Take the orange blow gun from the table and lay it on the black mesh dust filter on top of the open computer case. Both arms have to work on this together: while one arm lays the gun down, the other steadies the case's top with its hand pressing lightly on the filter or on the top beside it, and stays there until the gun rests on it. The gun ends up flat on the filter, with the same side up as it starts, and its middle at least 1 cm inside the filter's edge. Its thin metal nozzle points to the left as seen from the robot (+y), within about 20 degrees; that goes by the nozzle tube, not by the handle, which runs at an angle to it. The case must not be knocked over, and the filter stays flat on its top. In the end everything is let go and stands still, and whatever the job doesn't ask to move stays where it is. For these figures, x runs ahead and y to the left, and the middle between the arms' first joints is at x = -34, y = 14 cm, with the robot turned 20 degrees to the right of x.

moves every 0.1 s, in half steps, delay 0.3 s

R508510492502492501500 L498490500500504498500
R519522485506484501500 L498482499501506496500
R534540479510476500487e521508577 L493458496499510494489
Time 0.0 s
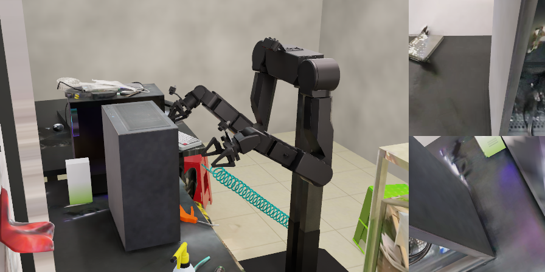C520 R464663744426561472501543590099e556689769 L505664638412536468466500594099e612688663

R541548473515468502487e522506600 L493442496495514495489
R541554475522462505485 L490426492495516495485
R541552467515462502492 L492426494496516491491
R537556466516464500488 L489416488494516493486
R534562471518464500492e503492571 L489418490496518493491
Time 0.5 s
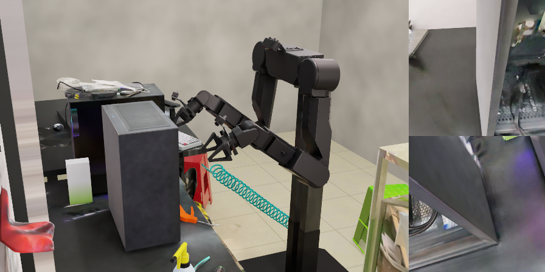C520 R471670738432561460479536591082e559689781 L504658640413546480477499597084e605686655

R532564470516462498492e495488571 L492422485496516491485
R529566474518462500500 L490424486496516491490e455436402
R525566475516464500494 L488428486496516491485e465422391
R524570473518464498500 L489438488490518486491
R521570476518464498494 L480448493497518486485
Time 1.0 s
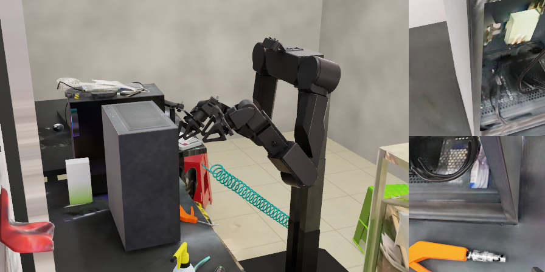C520 R478680728445564446448524582065e560688795 L501640640415553496494498600059e592675636

R517566475516464498500 L479454489492518485490e490380393
R511564479516464500494 L476460485494516485484e486392417
R504556474517464502500 L473466484492516483490
R504558476517464502494 L466472488497516486489
R506558476515464501500 L460478489499516486495e472428470
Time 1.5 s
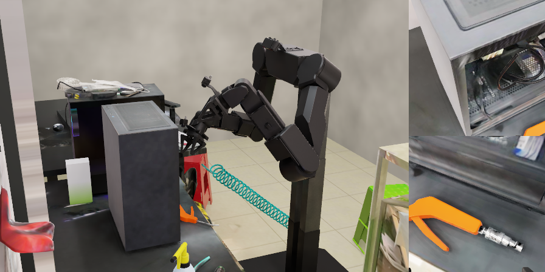C520 R484694720463570439424514563055e554685803 L498625641423563511514500599034e586652613

R507560480516464500494 L457490484496514484491e476426471
R505558478516466500500 L454492478493514487494
R505558478516466500494 L447504486497516486490
R505560480517464502500 L440512492499516486493e463444493
R504562483517466502494 L436516499499518486492e460438495
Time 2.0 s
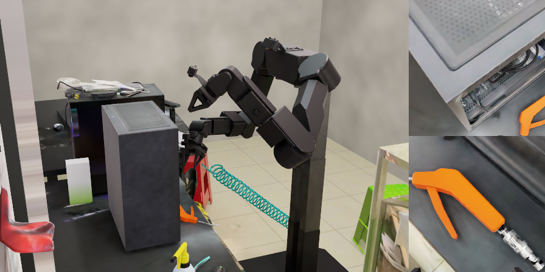C520 R487706712481576438407506536045e542681804 L489619641433571522532502595017e578634604

R501558487517470502500 L443518487493514487500
R499542494515480501500 L457516486500506490500
R499534494513484501500 L465522498502504493496e481464498
R502532491509482502500 L470522503501506496500e490458494
R503528489508484500500 L478520485492502494500
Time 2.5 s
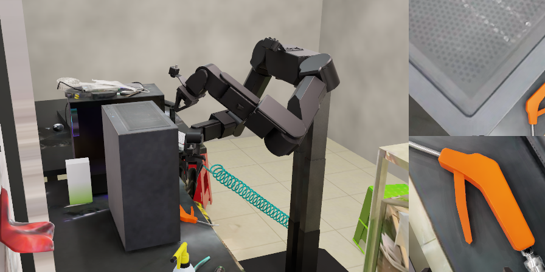C520 R489717706497582443400502509037e531677800 L477621640443577529546501589001e570623604

R502524491508488500500 L483516481
R501518494506490501500 L485514489e501468494
R501516494504492501495 L486514495e500462492
R499516496505492503495 L492512485
R503516495504490501500 L491514480
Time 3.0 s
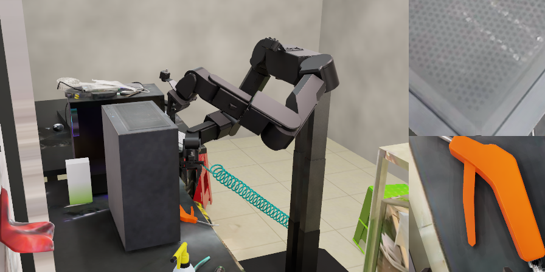C520 R490722704503585447400501497037e525675796 L471624643445577533550499587000e567617604

R501516494504492501500 L490518486500500498500
R499512496504496501500 L491514490e501476496
R500508498 L494510491e503476495
R500504500 L501504487495498497500
R498504500 L502502485
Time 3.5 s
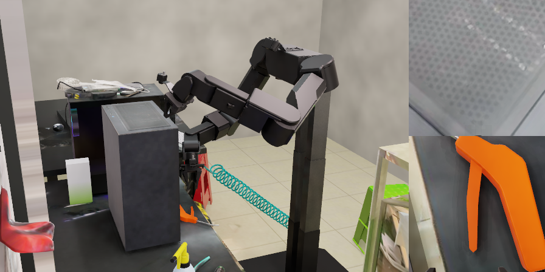C520 R491724702504586449400500491032e523674794 L469627643446577533551499586000e567613603

L501498485
L500502490
L498500492
hold
hold
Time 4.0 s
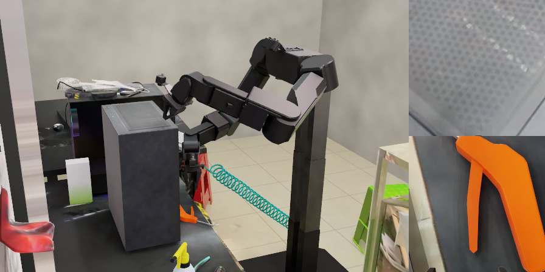C520 R490725703505586450400500491032e523674794 L469628642447579532550499586000e567611603

hold
hold
hold
hold
R501518494 L500504500
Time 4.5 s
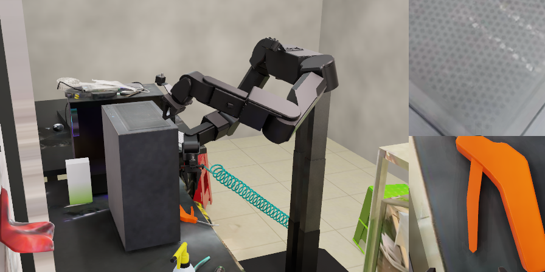C520 R490725703505587450400500491032e523674793 L469627641447578531550499587000e567611603

R499538488 L502508500
R502556481 L502514500
R500566482 L502520500
R500562484 L502524501e505492497
R502558489 L502532501e507492496
R502550491 L508534500
R502546493 L501516504
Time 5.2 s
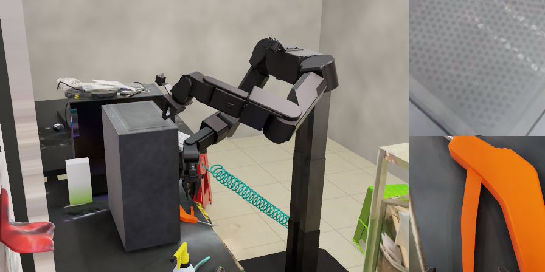C520 R490737697504586449401499490032e521674787 L468628641445577531550501587000e567610603

R501534496 L501516506
R501526498 L503520505
R500514500502500500468 L503518505
R500506500502500500468 L505518503
R498500500500502500483 L505518505
